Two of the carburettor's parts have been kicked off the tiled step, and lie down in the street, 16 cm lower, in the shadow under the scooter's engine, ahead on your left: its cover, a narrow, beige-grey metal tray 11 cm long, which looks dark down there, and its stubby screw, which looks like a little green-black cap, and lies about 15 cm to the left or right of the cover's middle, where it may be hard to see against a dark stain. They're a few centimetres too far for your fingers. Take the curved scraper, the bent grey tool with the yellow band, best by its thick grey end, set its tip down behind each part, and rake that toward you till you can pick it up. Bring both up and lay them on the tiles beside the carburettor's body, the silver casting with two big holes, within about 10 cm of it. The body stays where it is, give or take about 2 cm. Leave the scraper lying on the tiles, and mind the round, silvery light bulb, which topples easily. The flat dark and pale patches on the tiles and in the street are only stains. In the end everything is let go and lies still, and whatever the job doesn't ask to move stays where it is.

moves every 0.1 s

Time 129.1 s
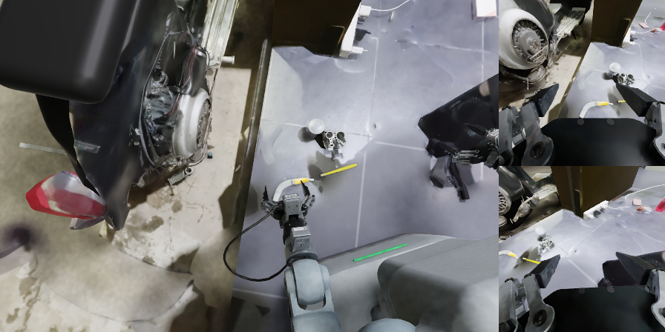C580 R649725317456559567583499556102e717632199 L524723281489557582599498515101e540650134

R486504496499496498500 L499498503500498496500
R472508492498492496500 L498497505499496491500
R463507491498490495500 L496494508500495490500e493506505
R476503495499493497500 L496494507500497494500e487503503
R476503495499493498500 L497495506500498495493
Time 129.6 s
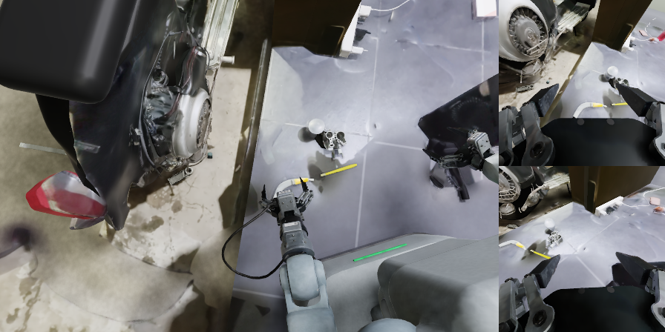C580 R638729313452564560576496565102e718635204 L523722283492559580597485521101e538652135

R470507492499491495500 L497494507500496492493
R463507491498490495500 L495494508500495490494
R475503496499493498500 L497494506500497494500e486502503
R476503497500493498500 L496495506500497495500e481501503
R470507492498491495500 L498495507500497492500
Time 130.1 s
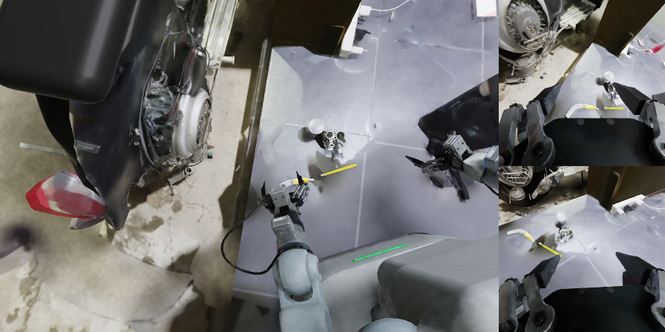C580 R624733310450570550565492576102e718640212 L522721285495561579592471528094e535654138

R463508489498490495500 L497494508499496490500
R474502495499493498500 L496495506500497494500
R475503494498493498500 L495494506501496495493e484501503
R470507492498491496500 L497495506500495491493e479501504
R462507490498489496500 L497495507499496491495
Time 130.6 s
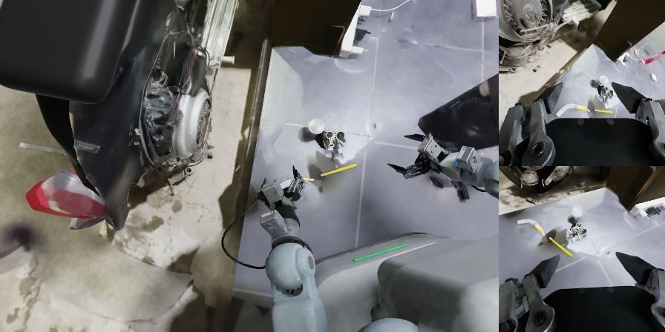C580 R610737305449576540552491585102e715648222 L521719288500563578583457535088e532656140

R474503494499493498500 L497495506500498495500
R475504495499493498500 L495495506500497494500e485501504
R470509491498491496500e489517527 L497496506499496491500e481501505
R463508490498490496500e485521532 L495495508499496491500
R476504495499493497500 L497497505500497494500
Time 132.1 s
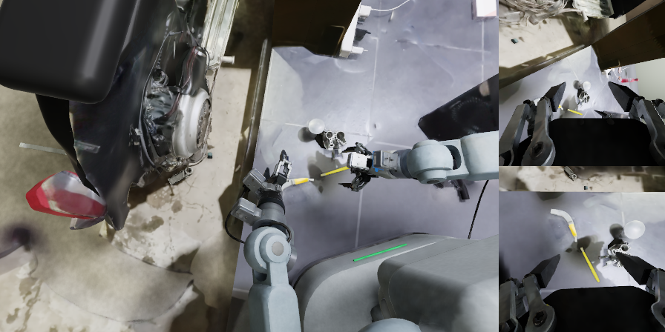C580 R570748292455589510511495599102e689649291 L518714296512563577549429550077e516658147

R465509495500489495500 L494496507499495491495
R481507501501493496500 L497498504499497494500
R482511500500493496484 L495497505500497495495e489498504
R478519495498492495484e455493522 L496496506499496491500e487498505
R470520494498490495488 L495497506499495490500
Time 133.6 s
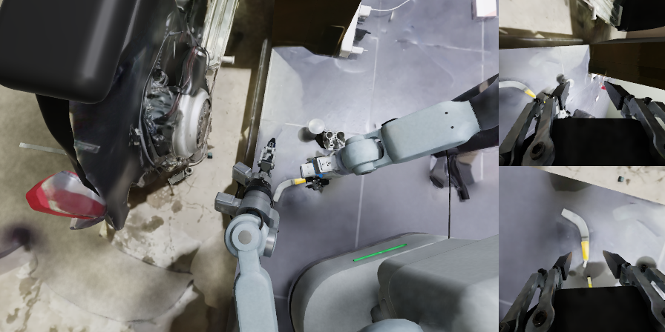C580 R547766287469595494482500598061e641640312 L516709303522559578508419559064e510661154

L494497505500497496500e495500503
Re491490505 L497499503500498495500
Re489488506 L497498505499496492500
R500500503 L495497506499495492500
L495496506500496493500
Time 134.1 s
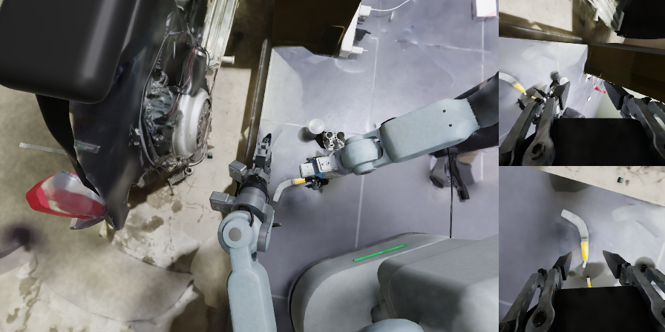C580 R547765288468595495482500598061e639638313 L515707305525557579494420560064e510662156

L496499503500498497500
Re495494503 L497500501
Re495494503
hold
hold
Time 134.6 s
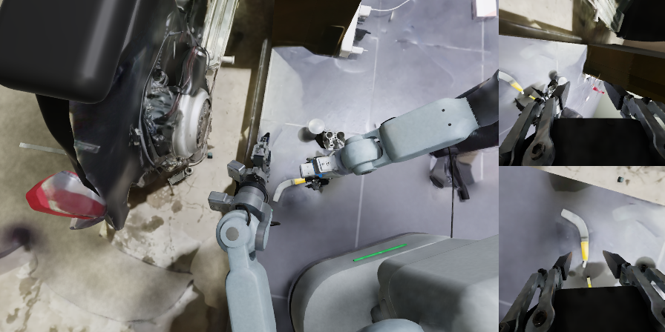C580 R547766287469595495482500598061e638637313 L514707306525556579492420560064e510663156

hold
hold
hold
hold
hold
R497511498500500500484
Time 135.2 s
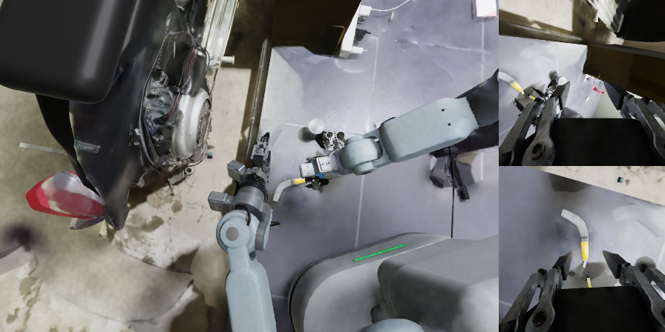C580 R546766288468595495483500598058e637637313 L514707306525556579492420560064e510663157

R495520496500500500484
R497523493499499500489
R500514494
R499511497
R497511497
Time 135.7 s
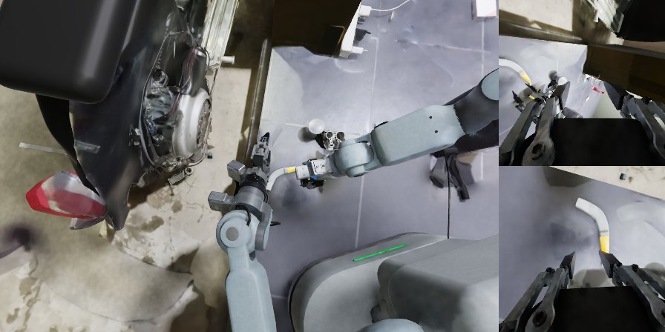C580 R544773287468595495482499598046e634641311 L514707306525556579492420560064e510663157

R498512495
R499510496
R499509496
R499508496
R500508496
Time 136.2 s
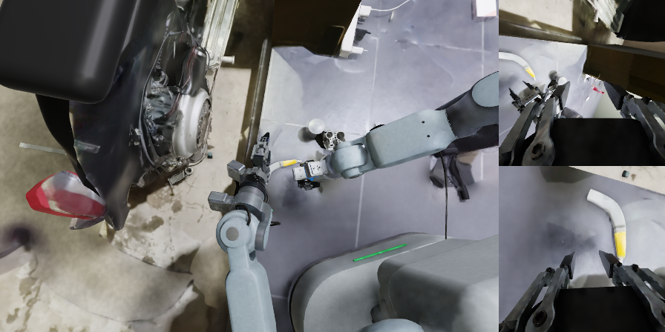C580 R543778287468595495482499598046e631644309 L514707306525556579492420560064e510663157

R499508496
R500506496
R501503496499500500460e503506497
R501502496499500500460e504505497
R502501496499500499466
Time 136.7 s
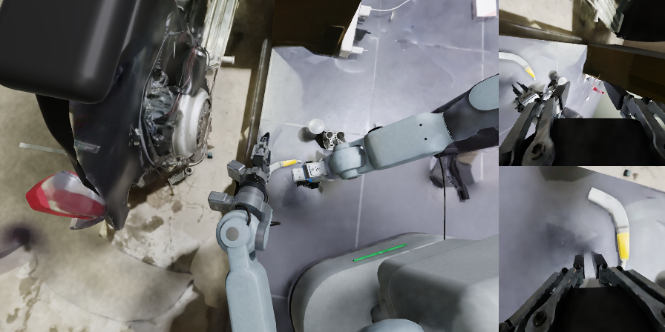C580 R542779286468595495482499598008e631646307 L514707306525556579492420560064e510663157

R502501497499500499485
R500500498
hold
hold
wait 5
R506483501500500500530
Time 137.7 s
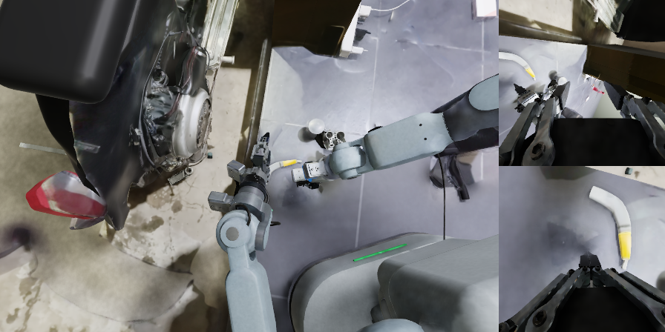C580 R543779286468595494482500598000e631646307 L514707306525556579492420560064e510663157

R511465503500500500530
R501465518501499501540
R489474528501498501524
R490485524501499501513
R487493527501499501510
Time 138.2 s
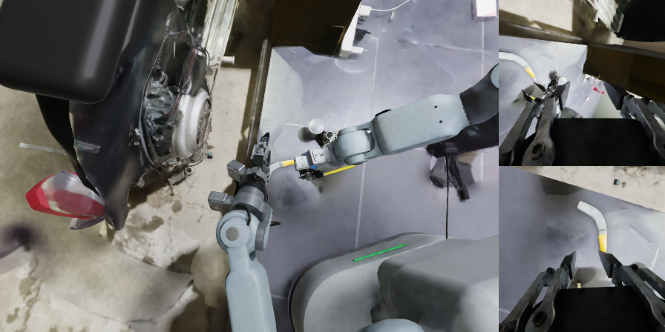C580 R542767294468595493481501598046e634637313 L514707306525556579492420560064e510663157

R484499528500498500507
R486499529502499500505
R489509519
R491518508
R492520503
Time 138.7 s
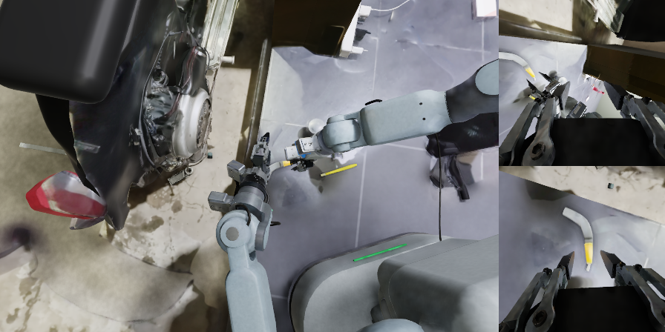C580 R536771302468595493479500598051e627638311 L514707306525556579492420560064e510663157

R497513503
R498510502500500500496e499512493
R497510500e500513492
R497510498
R497508500
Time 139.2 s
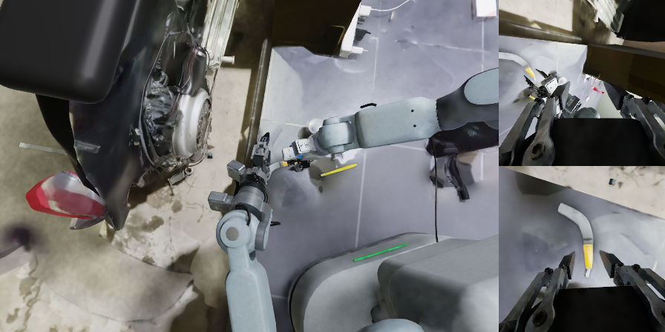C580 R535776302468595493479500598048e625643308 L514707306525556579492420560064e510663157

R496507500
R497507500
R498507499
R499507499e500510493
R499505499500500500460e502508495
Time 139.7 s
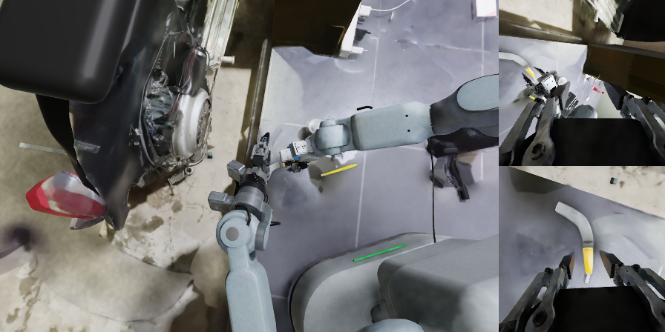C580 R533779302468595493479500598043e624646306 L514707306525556579492420560064e510663157

R499502499500501500460
R501500502500500500462
R500499501500500500481
R500500501500500500481
R500500502501500500481
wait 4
R500485501 L501501501498498496500
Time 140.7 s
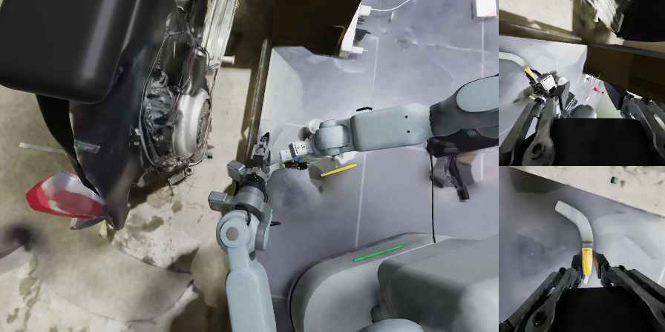C580 R534779302469595493479500598019e625646306 L514707306525556579491421560064e510663157

R500470502501500501490 L502501502496497492500
R497460503501500503490 L501500503495496492500
R497474500 L499501502497497495500
R499476503502501507490 L501500503497497494500
R502471509505502512490 L502501503494496490500
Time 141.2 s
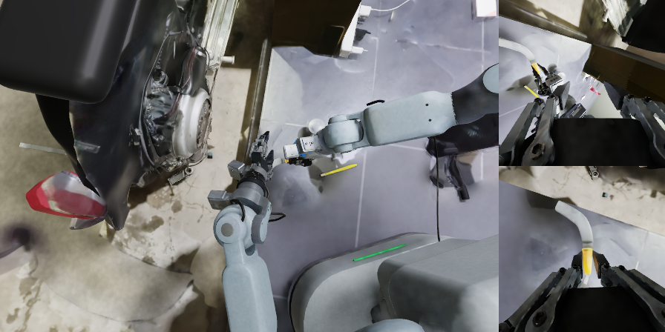C580 R534765304462592498480494598019e634640311 L515707307528559576476428565064e510665160

R504475509504502510490 L501500504496496492500
R501477507505501512490e533498503 L500500504496496492500
R501475510507501516490 L502502503493494488500
R507478513507503516490 L500501506493493487500e514517519
R506479511507503516490 L501500506493494487500e520520521
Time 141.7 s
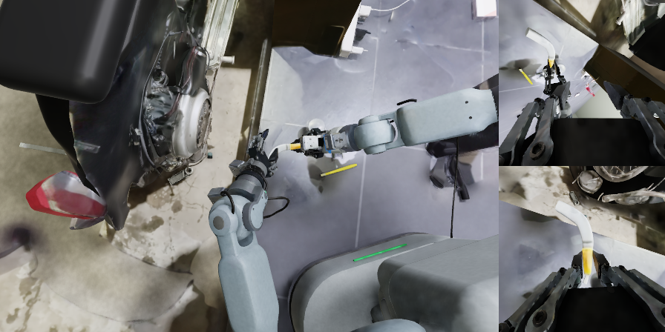C580 R535752313439579511488477596019e653638313 L517708308534561571457443570064e513670167

R505479510507502516490 L501499506493493487500
R506481511507502516490 L500499507493493487500
R506482512507502516490e528510488 L502500506493494487500e520517524
R506484512507503516490e525512487 L501500505493494487500e525519527
R505484514507504516490 L501499507494493486500
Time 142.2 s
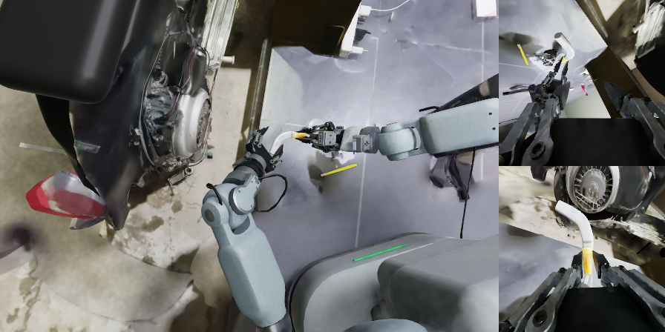C580 R537741320419554524501461592019e666642308 L519708311541562567437465570064e522678178

R504484515507503516490 L499500507493493487500
R504485517508503516490 L501501505492493487500
R504487517508503515490 L502500505493494487500e508507519
R503489516507503515490 L502501505493494486500e509507519
R502489517508504516490e498522484 L501500506493493486500
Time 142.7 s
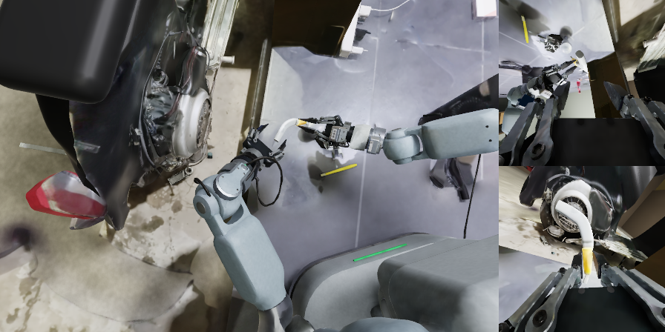C580 R537731328409523533518450585019e669648303 L520707313548560564424492564064e524681186

R501495510505503509490e499516488 L500500504496496493500
R502498509503502507490 L500501503497497494500
R499490511505502510490 L502501503495496491500
R500493511505502510490 L501501503495496491500
R500499505502501505490 L500500502498498496500
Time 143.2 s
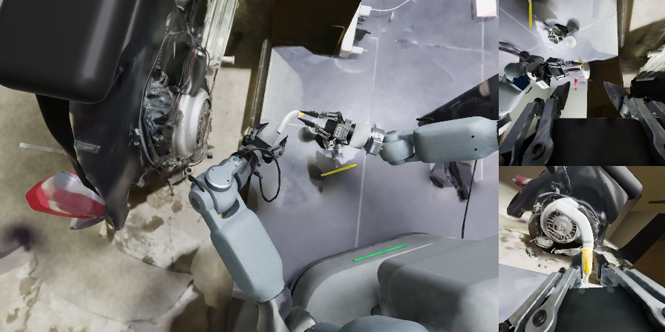C580 R537728332407505537529447580019e666655298 L520707314552558563420507559064e525682190

R501500506502501503490 L500501501498498497500
R500495506503501505490 L501501501497498495500
R500496506503502506490e496513489 L501501502497498495500
R500497505502502506490e496514488 L500501502498498495500e506503508
R501497507502502506490 L501500502498498495500e507503507
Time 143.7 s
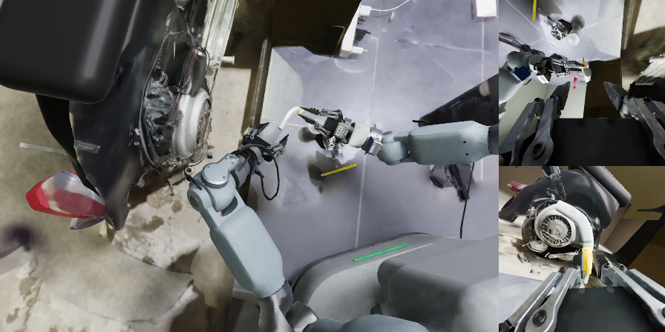C580 R537725334408495539535447577019e664659295 L521707315554557562419516556064e526683192

R500496506503501505490 L500501502498497496500
R500499504
hold
hold
hold
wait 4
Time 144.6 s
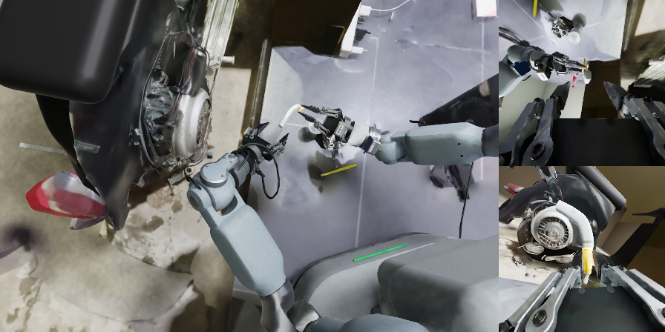C580 R538725336408491539538446575019e662661294 L521707316554556562418519555064e527683194

L504506507500500500488
L508510512500500500488
L512510513500501499492
L507505508
L505504506500501500492
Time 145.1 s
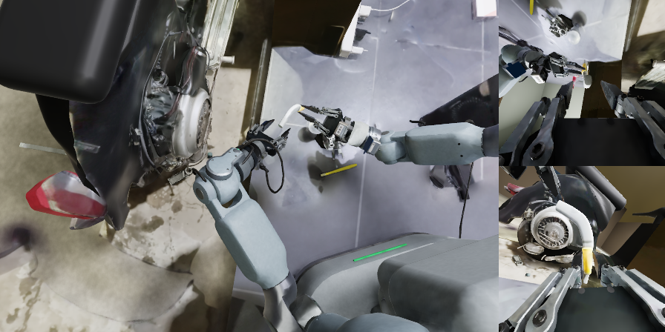C580 R537725336408491539538446575019e662661294 L524711319555556562418520554053e529684196

L505504507500500501492
L507504507500500500495
L507504506
L505504506
L505503506
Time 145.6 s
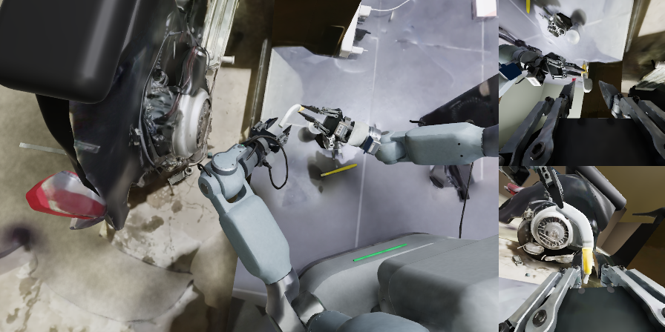C580 R537725336408491539538446575019e662661294 L526714322554557562418520554046e530684198

L504503506
L503502505
L502501503501501500460
L502499501501501500460
L502499501500500500466
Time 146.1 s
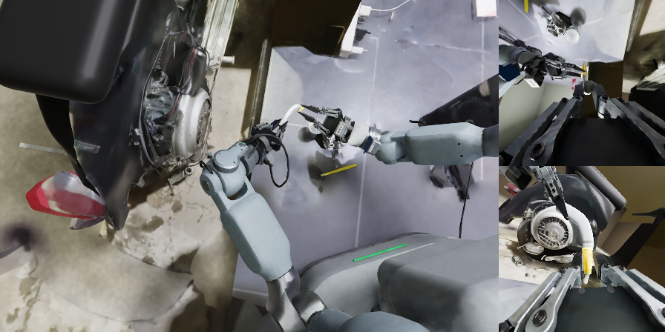C580 R537725336409491539538446575020e662661294 L527715324555556562418519555014e530684199

L501499501500500500486
L500499501500500500486
L500499501500500500486
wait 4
R500500499499500500540
R500500499499500500540
R500501500500500500535
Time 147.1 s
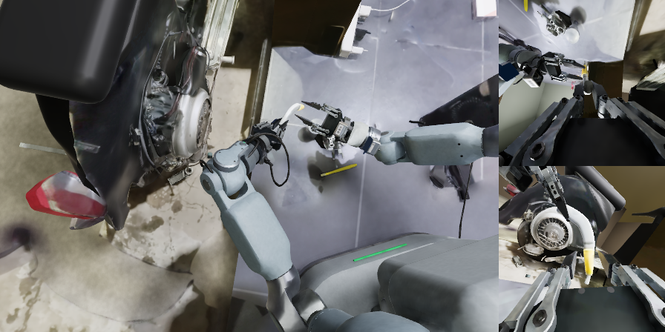C580 R537724335409490539538447576049e662661294 L527715324555556562418519554014e530684199

R501502501500500499516
hold
hold
hold
hold
R515501500497503499500
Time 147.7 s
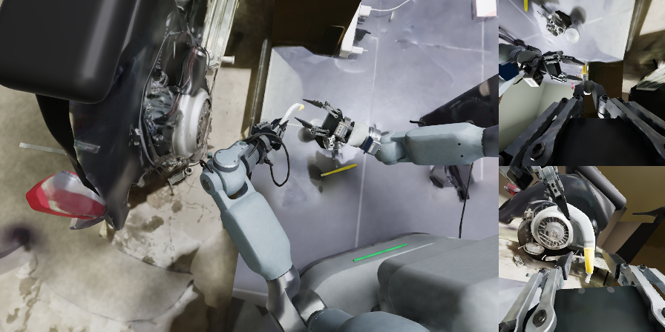C580 R538725336409492540538447576059e663661294 L527715324555556562418519554014e530684199

R530502499493506499500
R537502496491507499500
R535501493490507499500 L492505488500497505490
R534499493490507499500e539493487 L484509477500495509490
R535498493490507498500e539493484 L482510471501494511490
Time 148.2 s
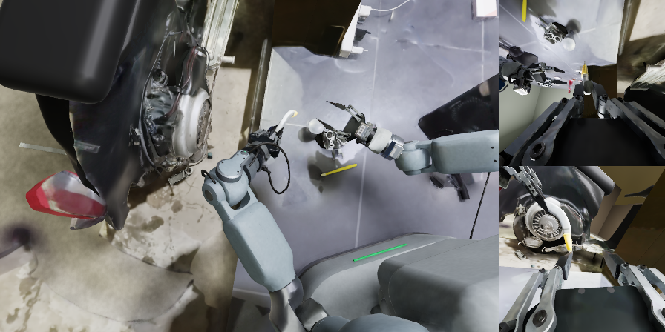C580 R557726335415503552546457578059e680656291 L523717318547561564414512550014e533684193

R520498495494504500500 L490505483501496506490
R519497495495504500500 L491505483500496506490
R527498495492506499500 L484507479501495509490
R537500495490507498500 L482510472500494510490
R520499495494504499500 L489506482500496506490
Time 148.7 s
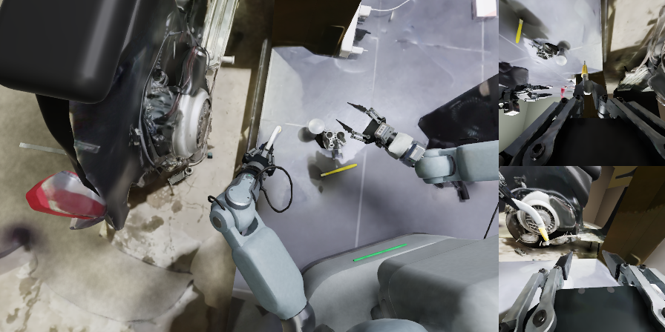C580 R570726334420511559553466578059e692651287 L516722308533566568410500543014e538682181

R518499493494504499500e519495487 L489505483501496506490
R527500493492506499500e525491484 L483508479501494509490
R537500495490508499500 L481513472500493511490e512488467
R535499494490507499500 L480513474500494511490e508486468
R533498493491506499500 L481516474499495510490
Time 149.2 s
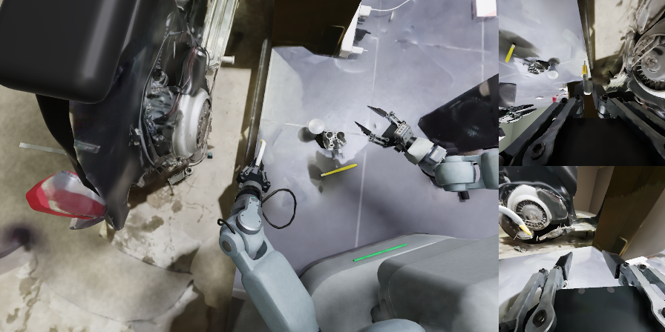C580 R587726332428523566561476575059e704644281 L506728296513570571407484533014e544677167

R534499493491506498500 L479517475500494510490
R519500494495504499500 L488510485500496506490
R519499493495504499500e514491488 L487512486500497505490e495490482
R528499493493506499500e518485485 L479515485501495508490e492488479
R536499494492507498500 L478524477499495509490
